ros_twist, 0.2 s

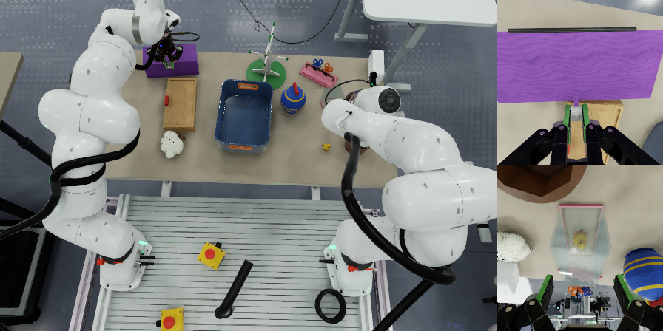R 515 -367 103, 49 12 -87, -25 97 -1, 87. L 679 297 97, 0 0 -100, 13 -99 0, 19. Camera -184 -23 1149, 39 0 -92, 3 -100 2

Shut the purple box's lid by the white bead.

right_twist: {linear: {x: 0.052, y: -0.003, z: -0.069}, angular: {x: 0.02, y: 0.05, z: -0.01}}
right_gripper: {position: 0.088}
left_twist: {linear: {x: 0.002, y: 0.006, z: -0.003}, angular: {x: 0.00, y: 0.00, z: 0.00}}
left_gripper: {position: 0.035}
